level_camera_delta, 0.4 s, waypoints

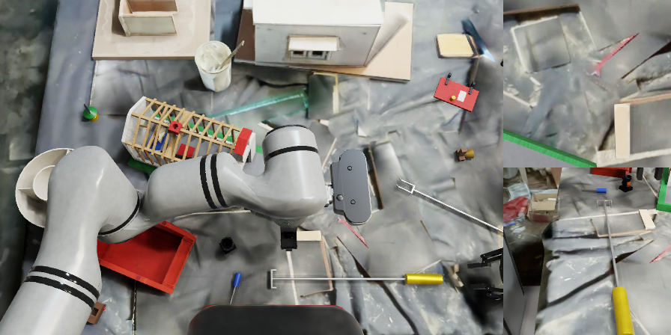R 382 805 78, -71 71 0, 0 0 100, 29. L 54 767 155, 5 100 0, 1 0 -100, 29. Camera 853, -1 95 32, 100 1 0

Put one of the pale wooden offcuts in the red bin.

R500500500500500500501 L535556499500498500499
